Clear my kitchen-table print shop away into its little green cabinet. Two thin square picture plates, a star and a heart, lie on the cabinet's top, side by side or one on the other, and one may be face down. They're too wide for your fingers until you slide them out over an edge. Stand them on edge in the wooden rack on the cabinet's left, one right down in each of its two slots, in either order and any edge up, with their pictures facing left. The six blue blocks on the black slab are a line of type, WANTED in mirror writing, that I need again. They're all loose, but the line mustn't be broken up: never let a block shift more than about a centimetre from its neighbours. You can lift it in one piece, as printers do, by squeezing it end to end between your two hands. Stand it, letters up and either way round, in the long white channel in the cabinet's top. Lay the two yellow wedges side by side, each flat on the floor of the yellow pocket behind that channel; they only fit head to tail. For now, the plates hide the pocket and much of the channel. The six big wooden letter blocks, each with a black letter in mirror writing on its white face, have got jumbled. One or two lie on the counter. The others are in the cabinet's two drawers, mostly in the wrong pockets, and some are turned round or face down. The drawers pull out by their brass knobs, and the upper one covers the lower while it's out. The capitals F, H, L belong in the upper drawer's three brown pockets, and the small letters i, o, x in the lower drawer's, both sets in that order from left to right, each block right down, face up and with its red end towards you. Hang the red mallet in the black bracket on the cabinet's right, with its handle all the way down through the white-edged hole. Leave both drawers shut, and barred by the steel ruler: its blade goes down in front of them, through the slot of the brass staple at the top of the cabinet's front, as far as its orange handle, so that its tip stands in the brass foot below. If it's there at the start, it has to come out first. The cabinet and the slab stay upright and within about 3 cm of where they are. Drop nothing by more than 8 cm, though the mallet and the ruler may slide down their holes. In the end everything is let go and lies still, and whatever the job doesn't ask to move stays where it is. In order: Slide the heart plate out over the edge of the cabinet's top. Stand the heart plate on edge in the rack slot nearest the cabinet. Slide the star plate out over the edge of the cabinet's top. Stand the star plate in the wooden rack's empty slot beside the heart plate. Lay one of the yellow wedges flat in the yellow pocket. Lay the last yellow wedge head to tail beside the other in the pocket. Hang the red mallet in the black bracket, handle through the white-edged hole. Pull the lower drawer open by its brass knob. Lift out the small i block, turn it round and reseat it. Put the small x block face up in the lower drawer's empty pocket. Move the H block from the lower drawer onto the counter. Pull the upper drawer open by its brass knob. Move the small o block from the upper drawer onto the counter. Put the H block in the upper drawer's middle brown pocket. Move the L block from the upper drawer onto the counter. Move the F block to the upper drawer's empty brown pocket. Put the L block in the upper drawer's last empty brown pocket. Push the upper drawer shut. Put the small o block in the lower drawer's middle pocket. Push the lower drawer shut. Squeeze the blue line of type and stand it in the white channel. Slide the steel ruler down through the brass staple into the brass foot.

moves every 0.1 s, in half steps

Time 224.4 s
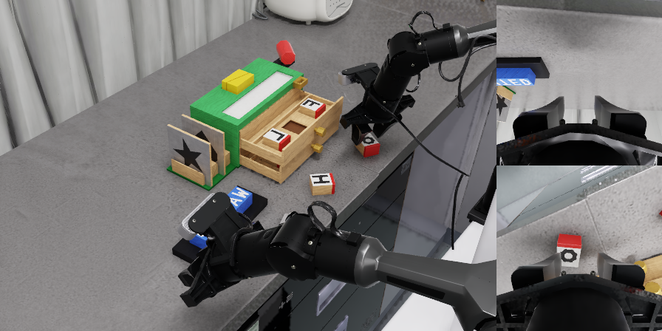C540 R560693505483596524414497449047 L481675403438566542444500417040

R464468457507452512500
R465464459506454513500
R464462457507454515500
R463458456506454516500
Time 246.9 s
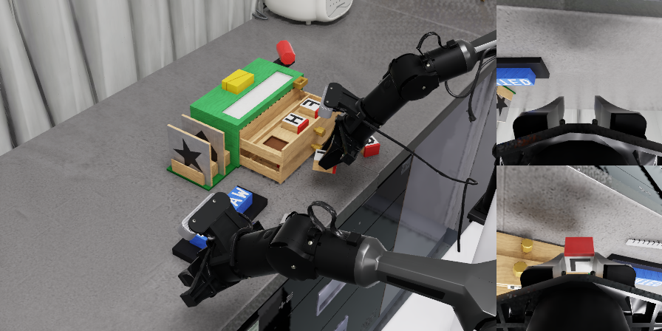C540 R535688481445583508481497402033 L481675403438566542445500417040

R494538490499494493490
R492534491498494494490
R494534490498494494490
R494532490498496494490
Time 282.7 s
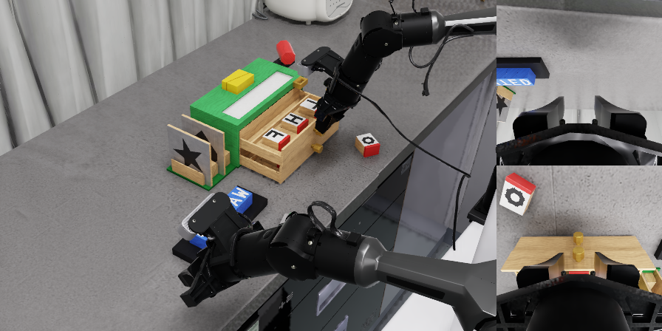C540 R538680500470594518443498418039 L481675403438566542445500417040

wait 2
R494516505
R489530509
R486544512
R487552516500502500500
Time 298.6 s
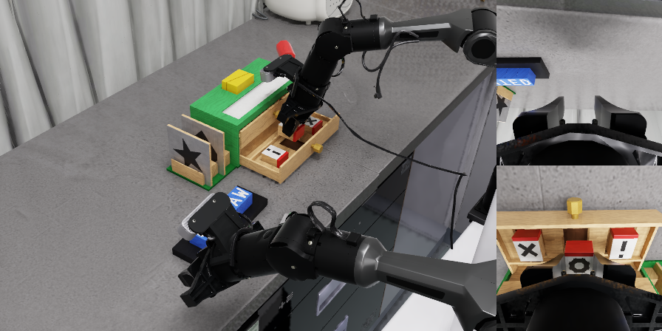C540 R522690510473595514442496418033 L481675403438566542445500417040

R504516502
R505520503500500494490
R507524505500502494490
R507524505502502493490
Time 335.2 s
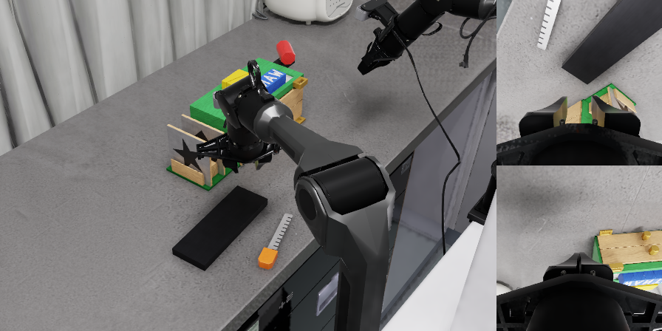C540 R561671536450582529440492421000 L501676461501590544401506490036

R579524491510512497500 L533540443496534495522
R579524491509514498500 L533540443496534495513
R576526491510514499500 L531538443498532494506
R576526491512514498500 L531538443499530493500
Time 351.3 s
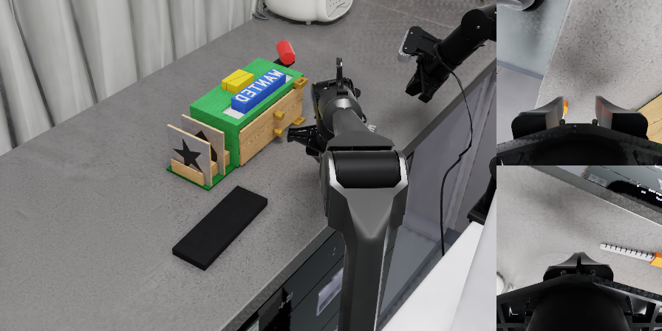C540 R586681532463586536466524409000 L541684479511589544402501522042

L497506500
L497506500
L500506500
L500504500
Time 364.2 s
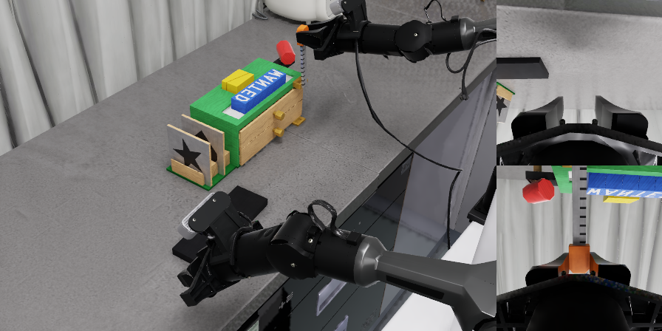C540 R526647534417519552447503415026 L480675403438566541445499417042

R508442528508516522490
R508442525510514521490
R508442522510514518490
R508442522510512518490
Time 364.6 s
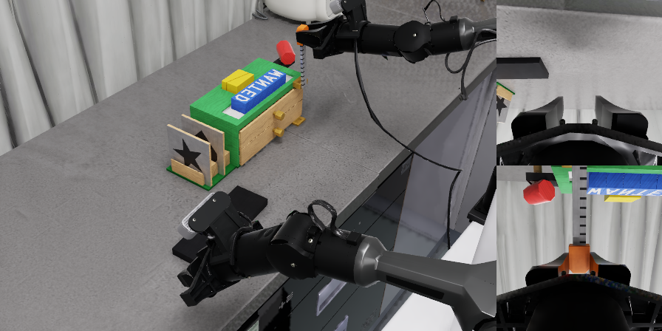C540 R526647535418519553446501416026 L480675403438566541445499417042

R508442522513512518490
R510444521511512517490
R508446519513510515490
R510454518510510512490
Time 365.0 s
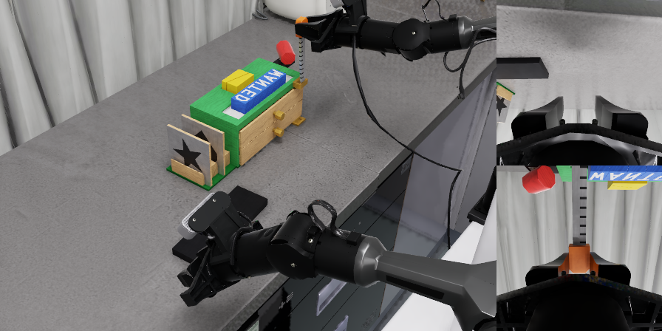C540 R526643536418515555444501417026 L480675403438566541445499417042

R512474514506508508490
R508500504
R504512499
R503512497
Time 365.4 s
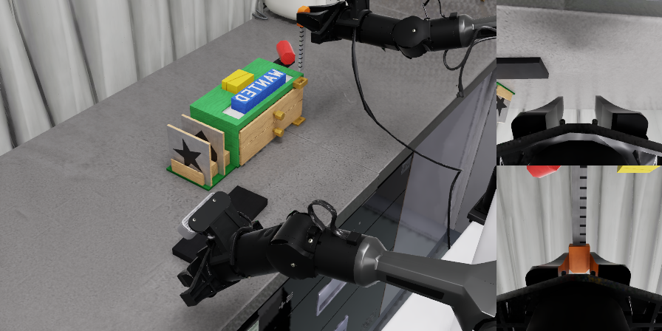C540 R527639538420508559441501419026 L480675403438566541445499417042

R503512497
R502510499
R500508497
R499506498
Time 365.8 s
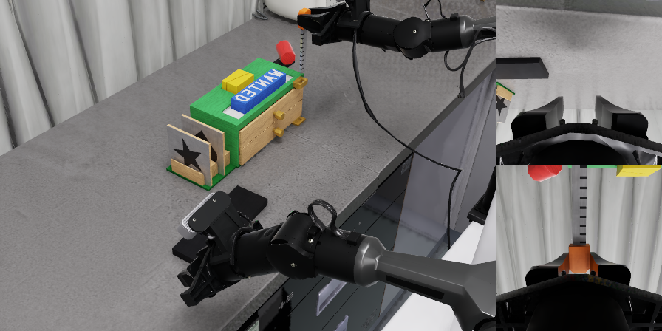C540 R527640538420509559441501419026 L480675403438566541445499417042

hold
hold
hold
hold
R499506498501498502490
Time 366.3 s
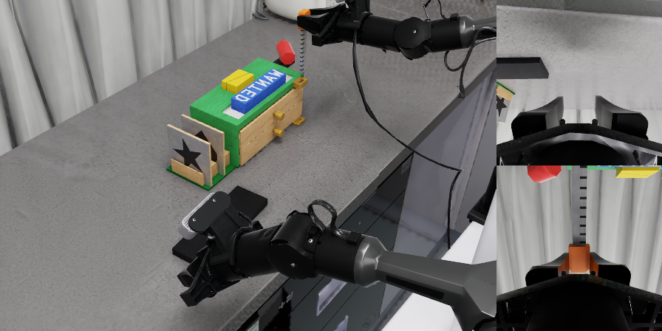C540 R527640538420510559441501419026 L480675403438566541445499417042

R499512496
R498514494501496504490
R499512496504498507490
R499506498502498509490
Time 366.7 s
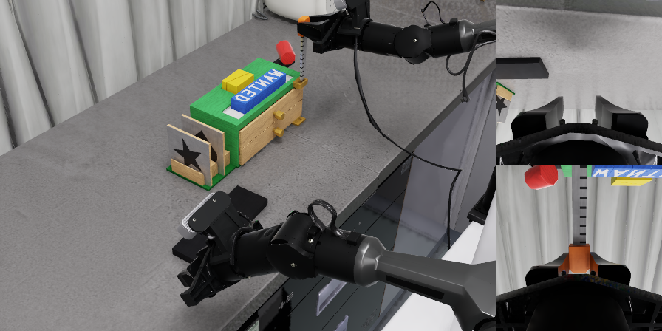C540 R527643536418510556444501417026 L480675403438566541445499417042

R498500501504500507490
R498498504
R500496506
R500498506
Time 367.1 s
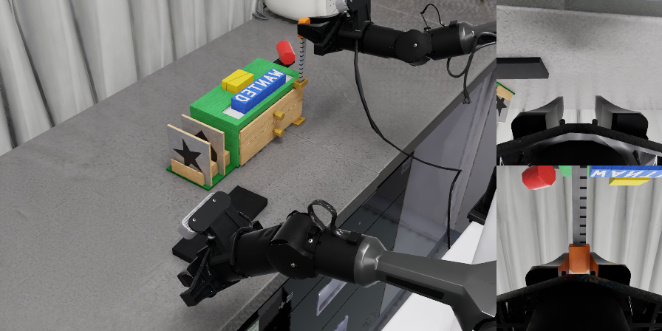C540 R527643536417508556444501417026 L480675403438566541445499417042

R500498506
R500498506
hold
hold
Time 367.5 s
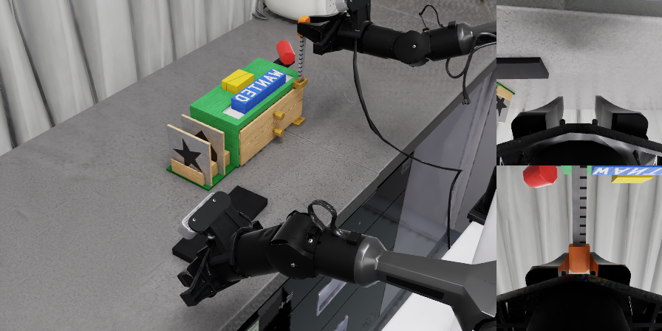C540 R527643537418507557443501418026 L480675403438566541445499417042

hold
hold
R500506500
R500510500
R500514500
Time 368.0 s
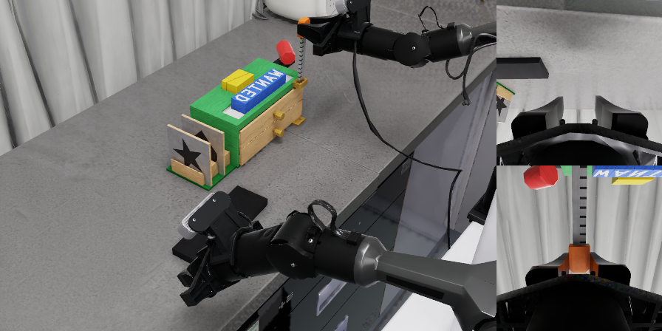C540 R527644537418507557443501418026 L480675403438566541445499417042

R500516500
R500532500
R500550500500500503490
R500562500
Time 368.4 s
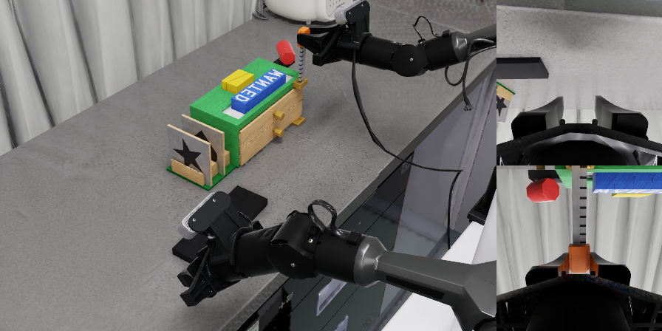C540 R527651537418507557443500418026 L480675403438566541445499417042

R499564498
R499560498
R499554498
R499538498
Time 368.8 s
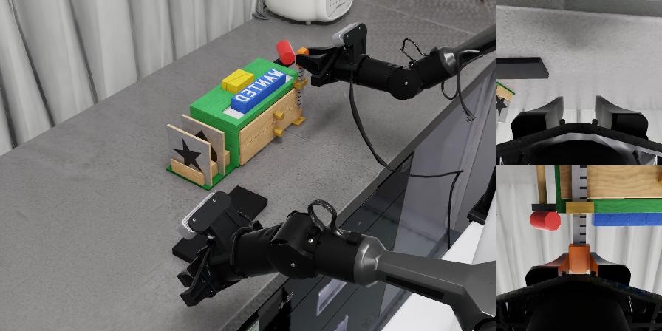C540 R527662537418508557443500418026 L480675403438566541445499417042

R499528498
R499522498
R500520497
R500518497
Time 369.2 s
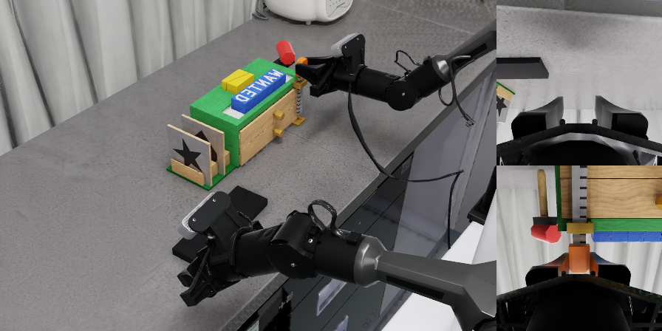C540 R527667537418507557443501418026 L480675403438566541445499417042

R500510497
R500508497
R500508497
R500510497
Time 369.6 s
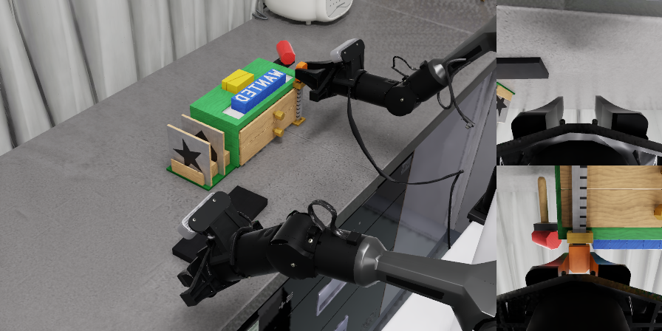C540 R527670537418507557443501418026 L480675403438566541445499417042

R499510498
R499504498
hold
hold
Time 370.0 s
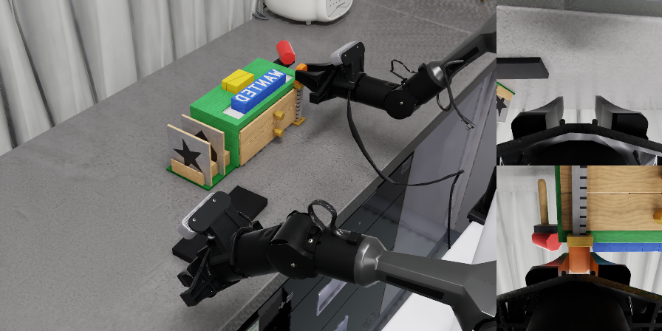C540 R527670537418506557443501418026 L480675403438566541445499417042

hold
R499502498498500501519
R499502498497500500519
R499500498499500498514
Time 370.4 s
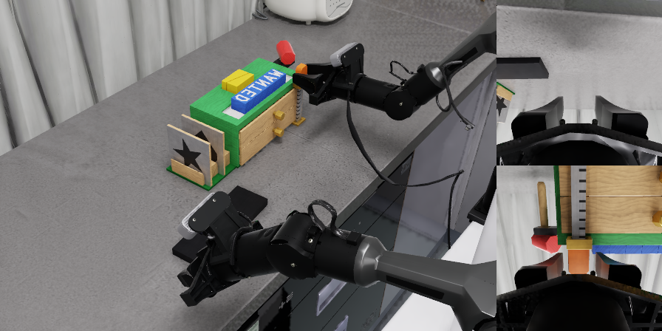C540 R527671537418506557443501418042 L480675403438566541445499417042

R500496497
R500496500
R501494502
R501494502
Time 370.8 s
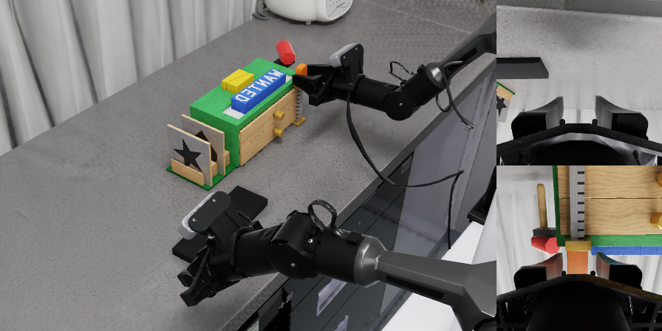C540 R527672537418507557443500418043 L480675403438566541445499417042

R510482494
R520472486
R527468480
R532476479502500499500
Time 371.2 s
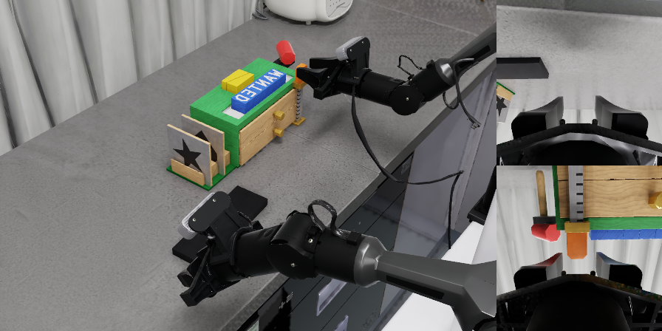C540 R529666535418505557443499418043 L480675403438566541445499417042

R539482472
R547484466
R552486462
R547490466500498494500
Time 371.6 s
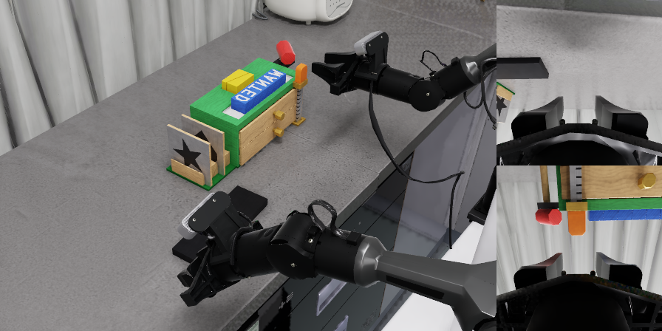C540 R537660529418504557443498418043 L480675403438566541445499417042

R539496472501498492500
R530500477501498492500
R523506481501500492500
R518510485499500493500
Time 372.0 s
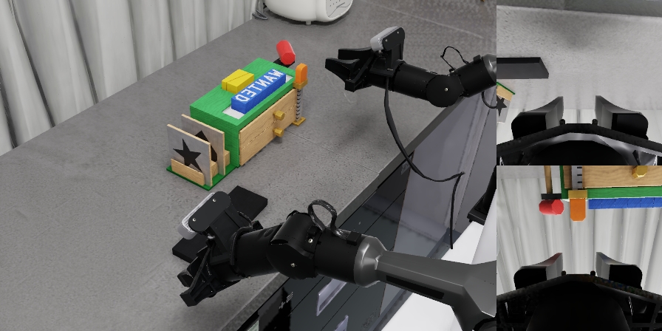C540 R542656526418503557442498418043 L480675403438566541445499417042

R514514488501500492500
R512516490501498492500
R508516488501498492500
R508516488501498492500
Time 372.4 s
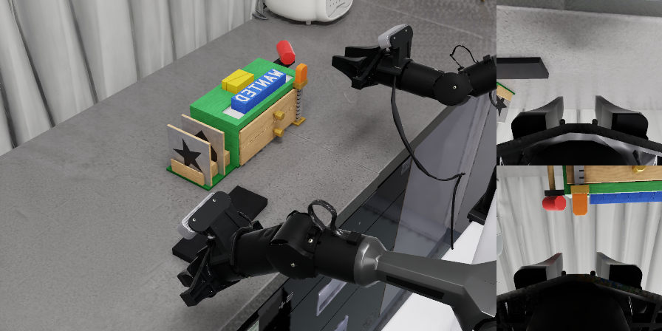C540 R545654525419502558442497419043 L480675403438566541445499417042

R508516488502498490500
R502522490502496490500
R496524493501496489500
R493526495501496489500
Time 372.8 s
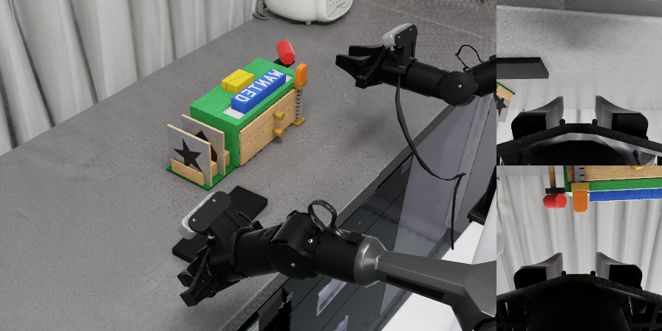C540 R547653524419502558442497419043 L480675403438566541445499417042

R492526494502496490500
R493524495502496490500
R493524495502498490500
R493522495501498492500
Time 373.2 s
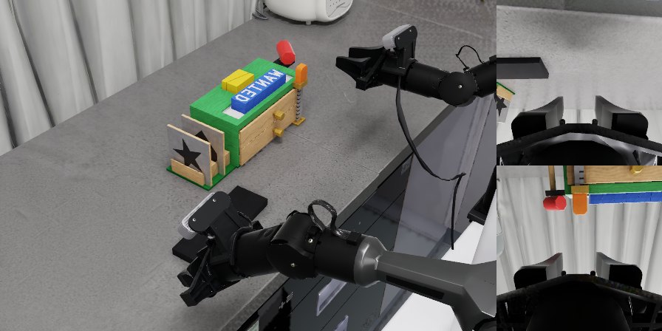C540 R547654523419503558442498419043 L480675403438566541445499417042

R493518498502498493500
R496512498
R497506500
hold
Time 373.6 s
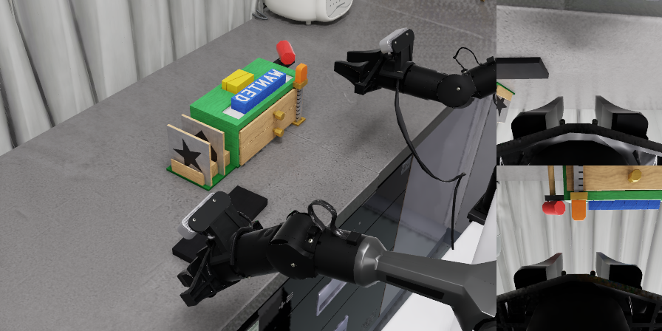C540 R546656523418505557443500418043 L480675403438566541445499417042

hold
hold
hold
hold
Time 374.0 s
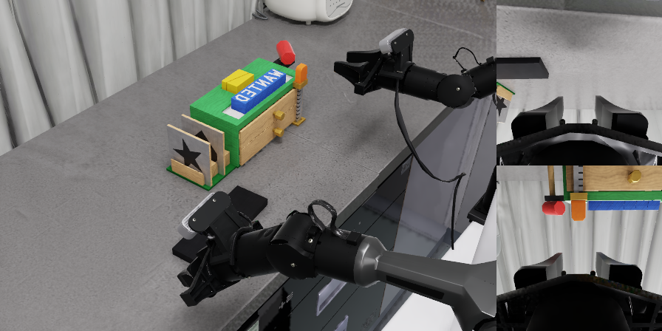C540 R546656523418505557443500418043 L480675403438566541445499417042

hold
hold
hold
hold
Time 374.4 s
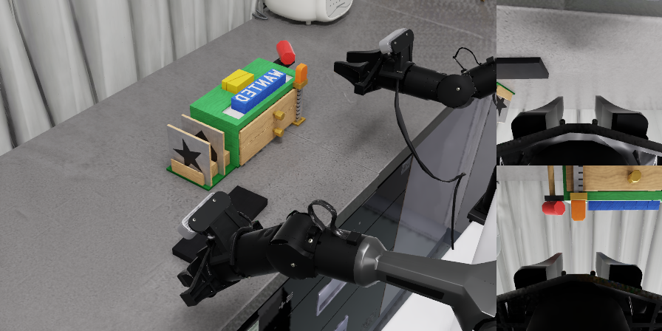C540 R546656523418505557443500418043 L480675403438566541445499417042

hold
hold
hold
hold
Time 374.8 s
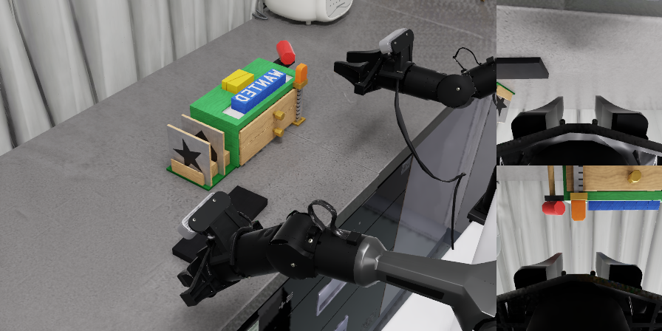C540 R546656523418505557443500418043 L480675403438566541445499417042

done
